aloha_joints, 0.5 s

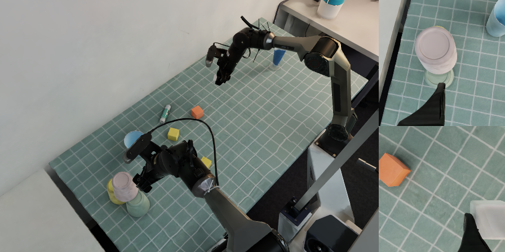R joints 10 117 -93 10 55 -29, 457 -182 95, 22 17 -96, 55 -83 -2, 34. L joints -8 69 -57 14 55 -26, 295 294 210, 46 11 -88, 19 -98 -2, 81. Camera -30 456 985, 39 -38 -84, -69 -72 0
[-0.146, 1.205, -0.996, 0.251, 0.957, -0.458, 0.81, 0.172, 2.037, -1.630, 0.181, 0.962, -0.504, 0.34]

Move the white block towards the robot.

[-0.439, 1.251, -1.026, 0.340, 1.096, -0.771, 0.69, 0.242, 1.883, -1.425, 0.162, 0.888, -0.421, 0.27]
